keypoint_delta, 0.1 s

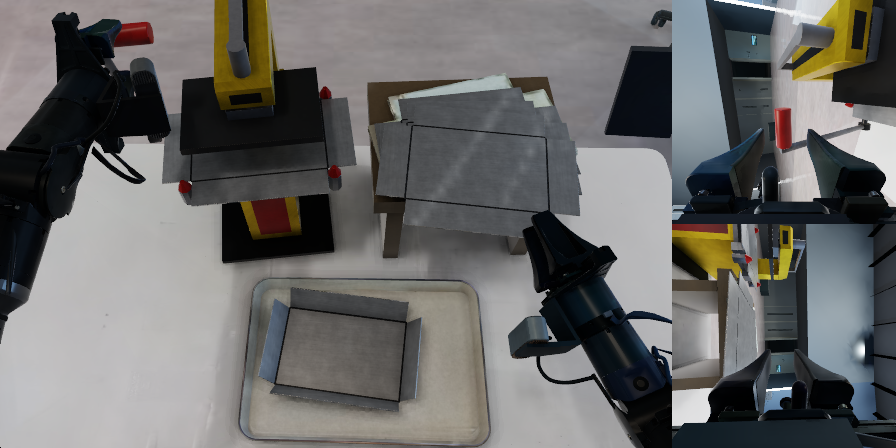R 214 579 311, -38 -6 92, 4 -100 -5, 28. L -254 453 470, 8 26 96, 0 97 -26, 54. Camera 878, -3 87 49, 100 3 0

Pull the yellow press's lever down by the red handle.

R507513498509521500506512506 L500496498502506499500497502
